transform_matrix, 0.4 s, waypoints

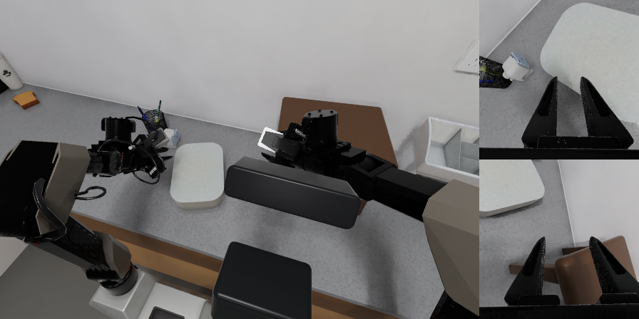R 358 41 292, 52 71 -48, 78 -16 60, 53. L 323 350 181, 75 -23 -63, -53 -76 -36, 27. Camera -46 -6 733, 59 19 -78, 30 -95 0
right matrix: -0.348 0.783 0.516 0.358 0.688 -0.161 0.708 0.041 0.637 0.601 -0.483 0.292; gripper: 0.053
left matrix: 0.396 -0.535 0.747 0.323 -0.604 -0.764 -0.227 0.350 0.692 -0.361 -0.625 0.181; gripper: 0.027

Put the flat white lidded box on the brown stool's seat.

right matrix: -0.432 0.765 0.478 0.375 0.695 -0.056 0.717 0.089 0.575 0.642 -0.507 0.252; gripper: 0.052
left matrix: 0.423 -0.577 0.699 0.322 -0.620 -0.747 -0.241 0.370 0.661 -0.331 -0.674 0.146; gripper: 0.014
